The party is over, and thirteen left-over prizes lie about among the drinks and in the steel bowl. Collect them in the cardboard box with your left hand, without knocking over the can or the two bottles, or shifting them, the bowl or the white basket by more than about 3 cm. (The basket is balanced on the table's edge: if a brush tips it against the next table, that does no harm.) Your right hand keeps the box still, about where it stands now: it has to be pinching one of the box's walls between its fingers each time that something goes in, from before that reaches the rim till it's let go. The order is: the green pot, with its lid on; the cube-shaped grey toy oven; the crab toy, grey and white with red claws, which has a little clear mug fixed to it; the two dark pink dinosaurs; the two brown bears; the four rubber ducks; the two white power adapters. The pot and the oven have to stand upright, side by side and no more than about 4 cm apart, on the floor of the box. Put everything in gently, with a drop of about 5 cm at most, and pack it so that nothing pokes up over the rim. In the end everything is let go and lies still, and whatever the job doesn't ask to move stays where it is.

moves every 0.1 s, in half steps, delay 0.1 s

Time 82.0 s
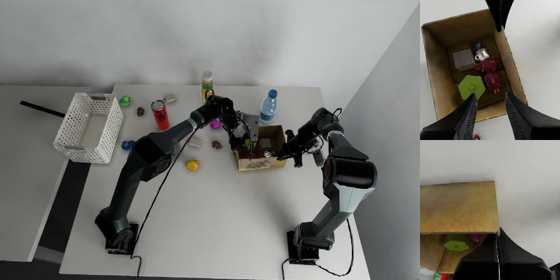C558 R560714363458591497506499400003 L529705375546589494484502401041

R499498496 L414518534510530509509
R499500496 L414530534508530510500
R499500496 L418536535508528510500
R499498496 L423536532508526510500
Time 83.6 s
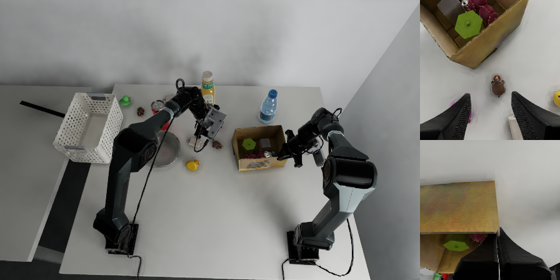C558 R560714363458591497506499400003 L501712391538592495448518417056

R499498496 L478524499495502505500
R497498495 L482520498493502505500
R499498496 L484520496493500505500
R499500496 L485518495493500505500
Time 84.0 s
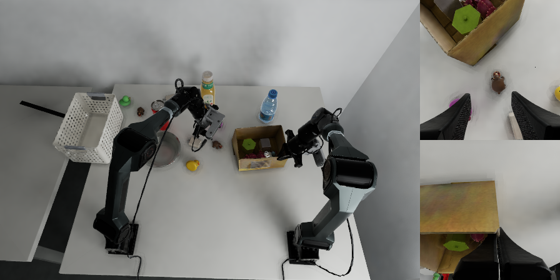C558 R560714363458591497506499400003 L500713392538592495446518418056

R499498496 L487516495493500505500
R499498496 L487516495493500505500
R497498495 L487514493493500505500
R499498496 L491510494
R499500496 L495506495
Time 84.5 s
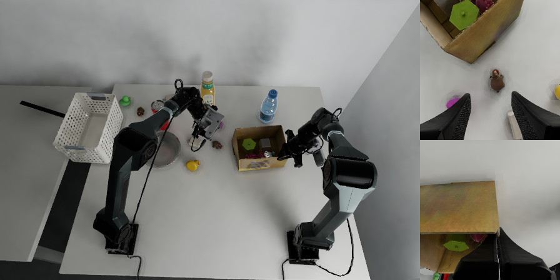C558 R560714363458591497506499400003 L499715392537593494446516417056

R499500496 L497504495
R499498496 L498502498
R499498496
R499500496
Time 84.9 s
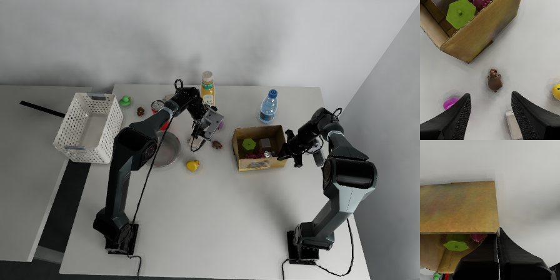C558 R560714363458591497506499400003 L498715392536593493446515417056

R499500496
R497498495
R499498496
R499500496
R497500495
R499498496
R499498496
R497500493
R499500494
R499500496
R499498496
R499498496
R499498496 L514510501497496493500
R499500496 L528522504495492485500
R497500495 L533538501491490484500
R499498496 L530548496489490485500
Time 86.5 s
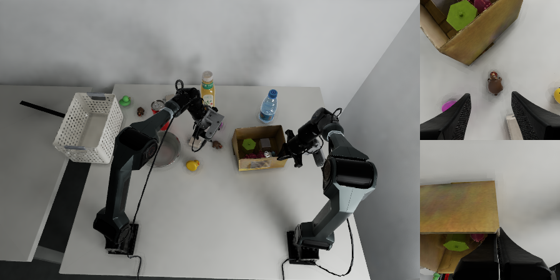C558 R560714363458591497506499400003 L500717392539592491448514416056

R499498496 L522552493486492491500
R499498496 L516550491487494493500
R499498496 L514542493489494493500
R497500495 L514536493491496494500
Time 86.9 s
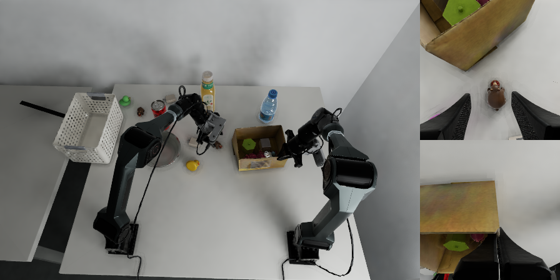C558 R560714363458591497506499400003 L503725391543589487452511413056

R497500493 L512530494491496494500
R499498494 L508526492493498496500
R499500496 L506516493495498497500
R497500495 L505510495497498497500
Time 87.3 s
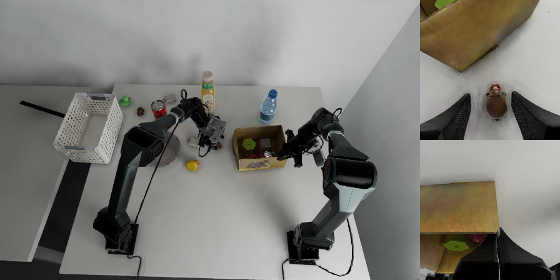C558 R560714363458591497506499400003 L504730390544588485453508412056

R499500496 L505504495497498495460
R499498496 L505502497497498495460
R497498495 L503500497497498497460
R499500494 L503500497498498498473
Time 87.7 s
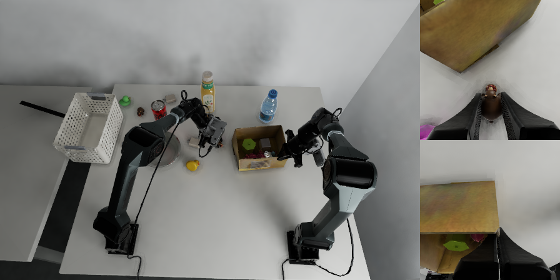C558 R560714363458591497506499400003 L505731390545588484454508412028

R499500496 L503500497498498498473
R499498496 L501500496498500498473
R499498496 L499488494
R497500495 L499476494500500500490
